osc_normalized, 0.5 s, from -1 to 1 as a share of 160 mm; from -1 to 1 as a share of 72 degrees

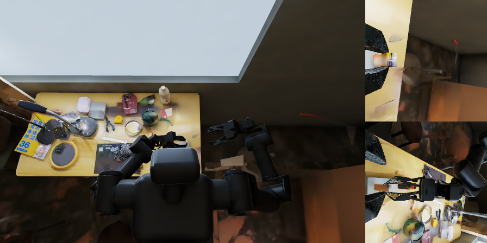R 300 -174 247, -14 84 -52, 99 16 0, 47. L 309 -56 91, 10 -77 -63, -99 -13 1, 22. Camera 7 -22 1380, 33 -1 -94, 0 -100 1

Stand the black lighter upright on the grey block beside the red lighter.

[0.000, 0.000, 0.000, 0.000, 0.000, 0.000, -0.01, -0.004, 0.003, -0.038, 0.000, 0.000, 0.000, 0.81]
